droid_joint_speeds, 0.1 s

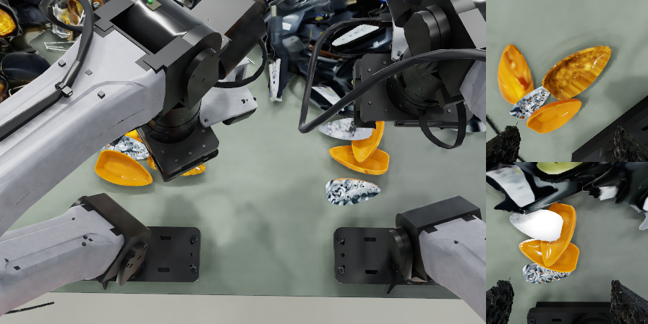R joints 18 61 51 -76 2 17, 154 -141 136, 7 0 -100, -1 -100 0, 63. L joints -37 69 48 -76 -8 20, 127 118 103, -2 20 -98, -86 -51 -9, 60. Camera -36 2 704, 22 4 -97, 1 -100 -4

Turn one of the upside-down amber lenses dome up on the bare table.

[0.00, 0.00, 0.00, 0.00, 0.00, 0.00, 0.34, -0.84, 0.47, -0.06, 0.18, -0.24, 0.75, 0.39]
